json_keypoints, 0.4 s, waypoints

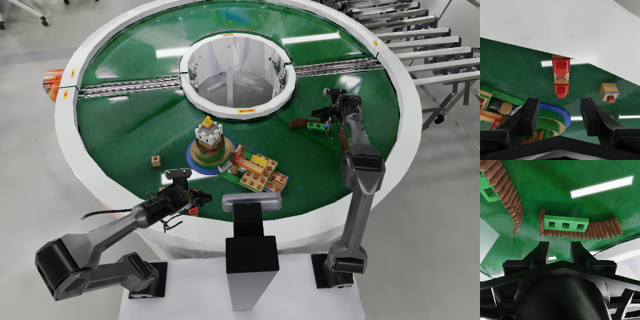R 551 -378 129, 48 -7 -87, 12 99 -1, 30. L 210 166 123, 41 -1 -91, -4 100 -3, 50. Camera -181 28 920, 57 -4 -82, -5 -100 1
{"right": {"points": [492.7, -369.5, 233.8, 547.9, -402.2, 129.4, 553.6, -353.0, 128.8]}, "left": {"points": [161.7, 167.1, 232.6, 209.1, 201.0, 121.9, 211.9, 130.6, 124.1]}}

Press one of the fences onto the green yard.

{"right": {"points": [505.5, -399.7, 206.8, 558.0, -436.9, 102.5, 568.5, -388.0, 102.3]}, "left": {"points": [161.5, 167.1, 232.9, 209.0, 201.0, 122.2, 211.8, 130.3, 124.3]}}
